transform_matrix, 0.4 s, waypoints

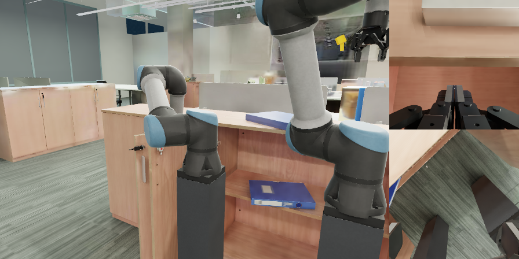R 325 -246 717, -2 3 -100, -67 -75 -1, 85. L 447 863 177, 80 59 0, 0 0 100, 1. Camera -803 -215 678, 83 51 -22, 53 -85 0
right matrix: 0.745 -0.667 -0.015 0.325 -0.666 -0.745 0.029 -0.246 -0.031 -0.012 -0.999 0.717; gripper: 0.085
left matrix: -0.595 -0.001 0.804 0.447 0.804 0.000 0.595 0.863 -0.001 1.000 0.000 0.177; gripper: 0.001

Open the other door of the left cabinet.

left matrix: -0.713 0.000 0.702 0.440 0.702 0.000 0.713 0.881 -0.001 1.000 0.000 0.176; gripper: 0.000
